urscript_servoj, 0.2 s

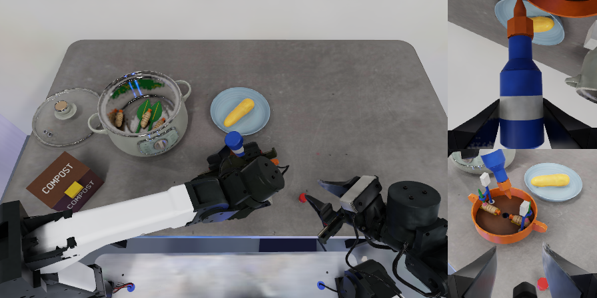R joints 21 26 40 -47 -16 -12, 178 -189 211, 63 53 -56, 64 -77 0, 40. L joints -68 96 75 -24 -55 114, 290 -28 220, 89 -8 -45, -12 91 -40, 38. Camera -3 3 739, 47 0 -88, -2 -100 0
servoj([0.3622, 0.4606, 0.6975, -0.8156, -0.2791, -0.2015]) # right
rq_move(139) # right
servoj([-1.1918, 1.6741, 1.3170, -0.4270, -0.9516, 1.9902]) # left
rq_move(146) # left

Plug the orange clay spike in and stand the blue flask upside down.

servoj([0.3622, 0.4606, 0.6975, -0.8148, -0.2790, -0.2015]) # right
rq_move(138) # right
servoj([-1.1956, 1.7427, 1.3771, -0.4889, -0.9943, 2.1173]) # left
rq_move(255) # left
